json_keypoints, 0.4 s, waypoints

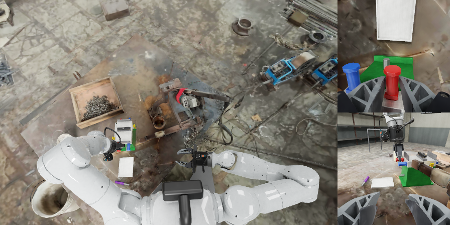R 232 -20 200, 16 96 -25, 99 -16 0, 42. L 320 330 133, 13 -17 -98, 0 99 -17, 17. Camera 51 39 1213, 41 -2 -91, -5 -100 -1
{"right": {"points": [213.0, -135.0, 229.7, 200.9, -15.2, 200.2, 262.5, -25.2, 200.2]}, "left": {"points": [304.8, 350.8, 250.7, 320.1, 348.4, 130.3, 320.2, 312.3, 136.6]}}

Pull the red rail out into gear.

{"right": {"points": [213.1, -134.8, 230.1, 201.2, -15.1, 200.5, 262.2, -24.9, 200.5]}, "left": {"points": [295.1, 350.2, 249.7, 309.6, 339.4, 130.7, 309.7, 319.7, 134.2]}}
